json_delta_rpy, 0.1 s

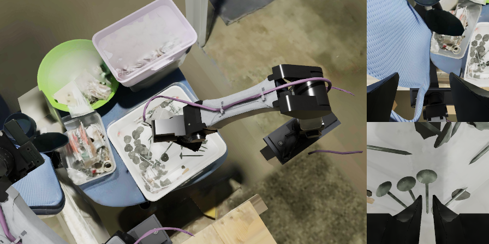R 151 -11 20, 12 8 -99, 55 -83 0, 14. L 276 352 314, 45 -1 -89, 0 -100 1, 69. Camera 15 117 1022, 20 -13 -97, -56 -83 0

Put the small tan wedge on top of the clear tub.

{"right": {"position": {"x": 0.3, "y": 0.6, "z": 5.9}, "rotation": {"roll": 0.1, "pitch": 0.1, "yaw": 0.0}}, "left": {"position": {"x": -8.7, "y": -14.6, "z": -11.0}, "rotation": {"roll": 0.0, "pitch": 1.2, "yaw": 0.4}, "grip": 0.51}}
